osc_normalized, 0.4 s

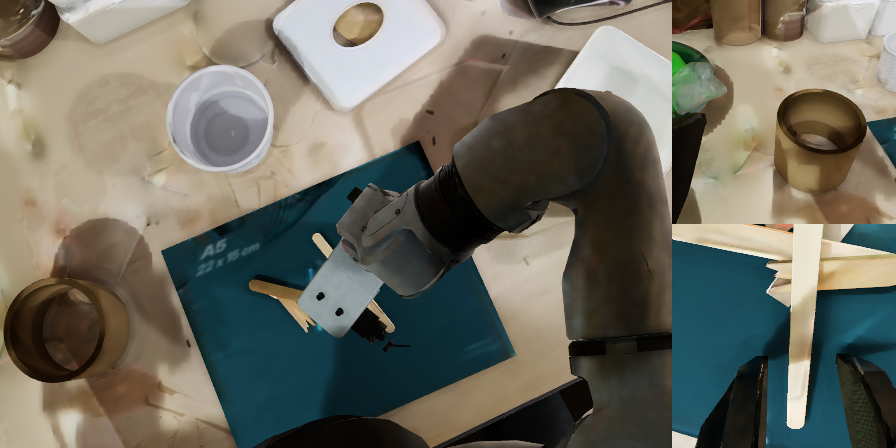R 206 -71 16, -1 0 -100, 91 42 -1, 27. L 156 292 183, 92 -31 -25, -31 -95 4, 82. Camera 139 -50 856, 13 2 -99, -41 -91 -7

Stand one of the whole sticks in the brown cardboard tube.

[0.006, 0.003, 0.012, 0.001, -0.002, 0.000, 0.32, 0.000, 0.000, 0.000, 0.000, 0.000, 0.000, -1.00]
